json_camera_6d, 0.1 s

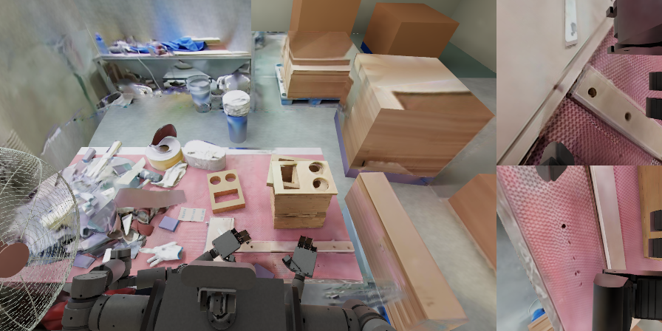R 250 443 1092, 6 47 88, -78 57 -26, 103, tips -60 -38 150, -92 -154 147, -67 -172 144, -6 -90 64. L -56 430 1154, 10 69 72, 45 -68 58, 96, tips -59 61 142, -81 168 130, -59 194 128, -11 105 32. Camera 1216, 1 -67 -74
{"right": {"position": [0.250, 0.443, 1.092], "rotation": [0.621, 0.672, -0.403, -0.782, 0.568, -0.256], "gripper": 0.103, "thumb": [-0.060, -0.038, 0.150], "index": [-0.092, -0.154, 0.147], "middle": [-0.067, -0.172, 0.144], "ring": [-0.006, -0.090, 0.064]}, "left": {"position": [-0.056, 0.430, 1.154], "rotation": [-0.885, -0.265, 0.383, 0.454, -0.675, 0.582], "gripper": 0.096, "thumb": [-0.059, 0.061, 0.142], "index": [-0.081, 0.168, 0.130], "middle": [-0.059, 0.194, 0.128], "ring": [-0.011, 0.105, 0.032]}}

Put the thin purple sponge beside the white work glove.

{"right": {"position": [0.252, 0.443, 1.092], "rotation": [0.624, 0.671, -0.400, -0.780, 0.569, -0.261], "gripper": 0.106, "thumb": [-0.060, -0.038, 0.150], "index": [-0.092, -0.154, 0.147], "middle": [-0.067, -0.172, 0.144], "ring": [-0.006, -0.090, 0.064]}, "left": {"position": [0.026, 0.484, 1.113], "rotation": [-0.819, -0.306, 0.486, 0.564, -0.587, 0.581], "gripper": 0.099, "thumb": [-0.059, 0.061, 0.142], "index": [-0.080, 0.168, 0.130], "middle": [-0.059, 0.194, 0.128], "ring": [-0.011, 0.105, 0.032]}}
